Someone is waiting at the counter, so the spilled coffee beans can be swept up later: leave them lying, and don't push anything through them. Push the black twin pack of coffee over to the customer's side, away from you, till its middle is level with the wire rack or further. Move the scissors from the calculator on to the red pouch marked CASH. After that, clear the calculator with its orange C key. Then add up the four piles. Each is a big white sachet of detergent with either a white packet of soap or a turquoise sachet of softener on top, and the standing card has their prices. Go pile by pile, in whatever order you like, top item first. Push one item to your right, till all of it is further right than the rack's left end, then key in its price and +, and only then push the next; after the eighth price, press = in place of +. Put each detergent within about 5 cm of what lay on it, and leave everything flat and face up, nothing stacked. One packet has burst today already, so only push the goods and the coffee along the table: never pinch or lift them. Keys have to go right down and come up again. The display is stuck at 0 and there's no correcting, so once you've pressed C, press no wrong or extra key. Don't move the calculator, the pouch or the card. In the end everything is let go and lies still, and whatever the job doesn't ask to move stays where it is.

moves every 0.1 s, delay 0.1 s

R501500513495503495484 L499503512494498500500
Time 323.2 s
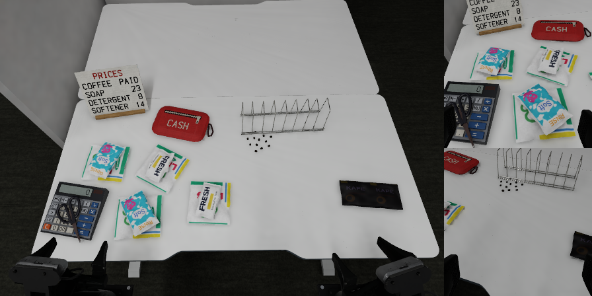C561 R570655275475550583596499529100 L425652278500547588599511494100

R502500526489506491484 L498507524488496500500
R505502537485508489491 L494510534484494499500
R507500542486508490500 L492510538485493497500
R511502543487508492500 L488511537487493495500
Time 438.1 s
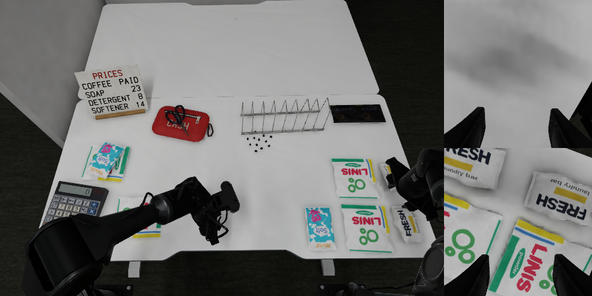C561 R619683312521598507533500406051 L488699302506600506536504407052

L454501501500493507500
L454501501500493507500
L453501500499493507500
L452500500499493507500
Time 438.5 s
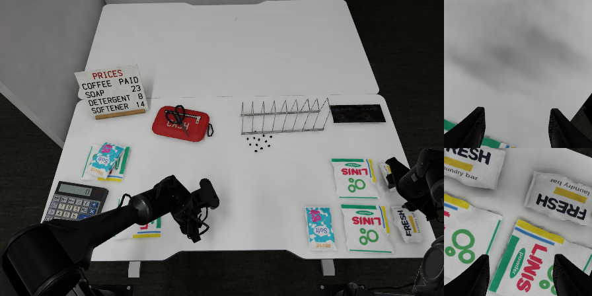C561 R619683312521598507533500406051 L474699303501600507544506410052

L452500499499493507500
L452500498499493507500
L451500498498493508500
L451500498498494508500
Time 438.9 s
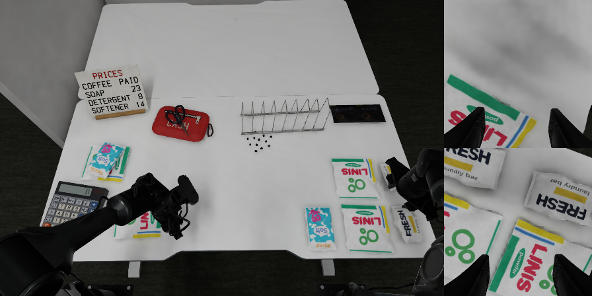C561 R619683312521598507533500406051 L460698304496600508553509416052

L451500497498494508500
L451501496498494508500
L451500496497494508500
L451500496497494508500
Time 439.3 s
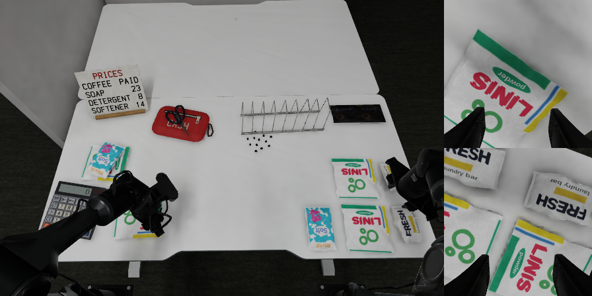C561 R619683312521598507533500406051 L445698305489599508560513421052

L451500496497495508500
L451500495497495507500
L451500495497494507500
L452500495497494507500
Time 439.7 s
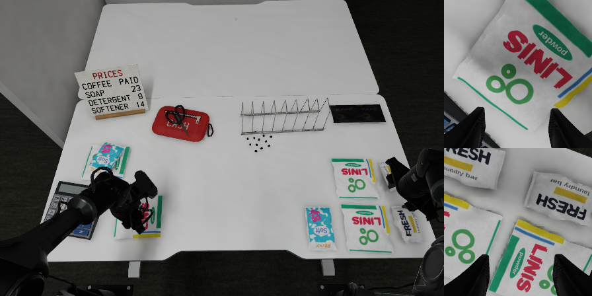C561 R619683312521598507533500406051 L431697306483598506565516426052

L452500496497494507500
L452501496497494507500
L453502496497495507500
L453503497497495507500
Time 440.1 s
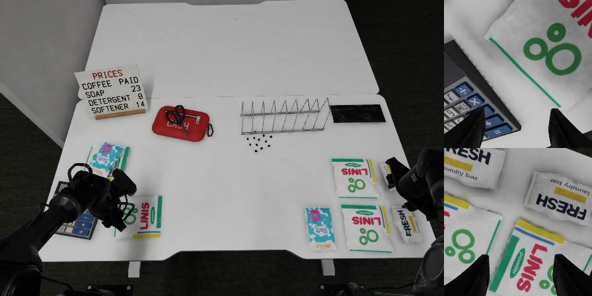C561 R619683312521598507533500406051 L416697306477597504571519432052

L453504497497495507500
L454506498497494506500
L454506500497494506500
L454506501497494506500
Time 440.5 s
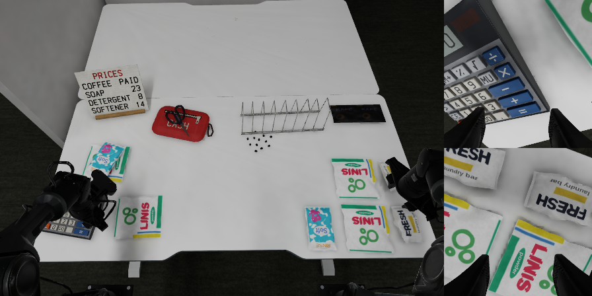C561 R619683312521598507533500406051 L401697305471596500575523438052

L453506502498495506500
L453507502498495506500
L453507502498495506500
L468506502498497505500
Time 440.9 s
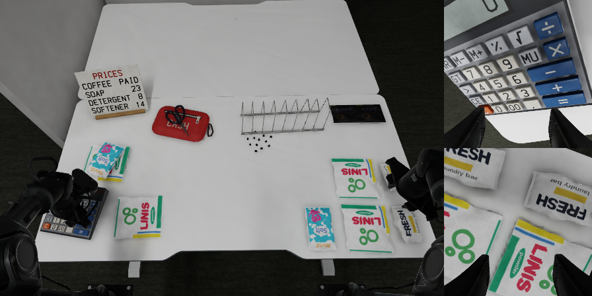C561 R619683312521598507533500406051 L386699305466594497579527444052

L471506501498497504500
L473506501498497504500
L471506501498496503500
L479505501498497503500
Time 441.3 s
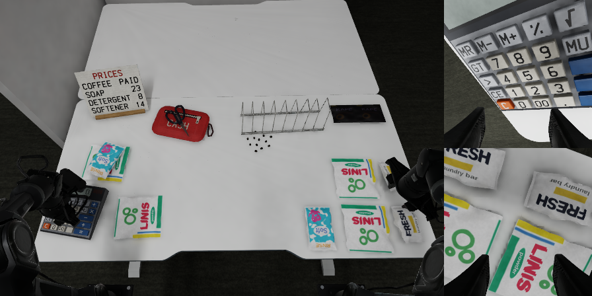C561 R619683312521598507533500406051 L377700306462592495580530448052

L482505501498498502500
L484505500498498502500
L484505500498498502500
L486505501498498502500
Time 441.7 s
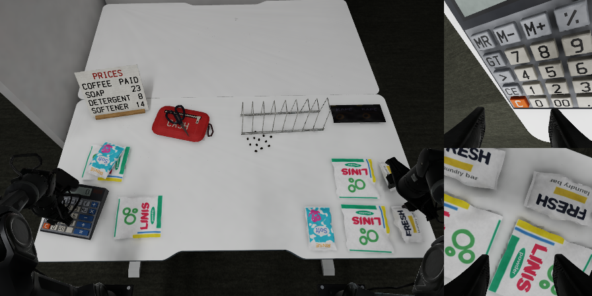C561 R619683312521598507533500406051 L372701306461592494581531450052

L487505501
L488504501
L488504500498499502500
L488504500
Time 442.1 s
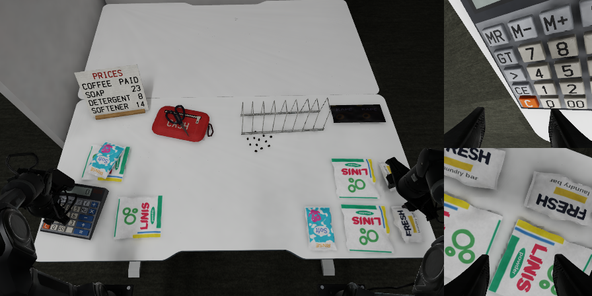C561 R619683312521598507533500406051 L369701306460591493582532452052

L491504500
L493504501
L496504501
L496503501
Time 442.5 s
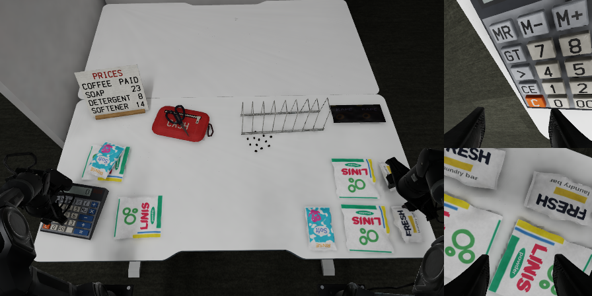C561 R619683312521598507533500406051 L367701306459591493581533452052

L497503500
L497503500
L498503500
L498502500
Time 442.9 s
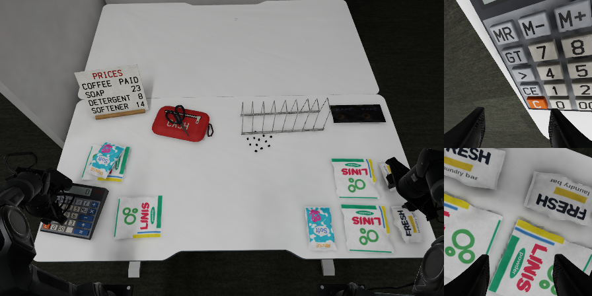C561 R619683312521598507533500406051 L366702307459591492581533451052

hold
hold
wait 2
L500507500
L499514500
